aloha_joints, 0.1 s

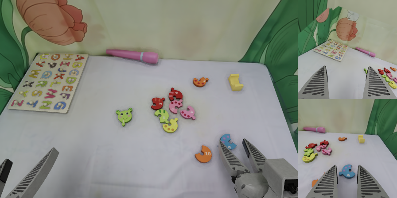R joints -113 -5 6 -150 5 -50 6, 437 -234 49, 84 8 -54, 9 -100 1, 62. L joints 141 -18 -10 -166 -16 32 -10, 350 273 156, 92 4 -39, 16 -94 29, 119. Camera 268 -11 562, 52 5 -85, 5 -100 -3
[2.453, -0.317, -0.177, -2.901, -0.284, 0.551, -0.182, 0.99, -1.968, -0.084, 0.106, -2.624, 0.079, -0.880, 0.101, 0.51]

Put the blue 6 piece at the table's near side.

[2.453, -0.317, -0.177, -2.901, -0.284, 0.551, -0.182, 0.99, -1.962, -0.085, 0.102, -2.600, 0.076, -0.861, 0.099, 0.52]
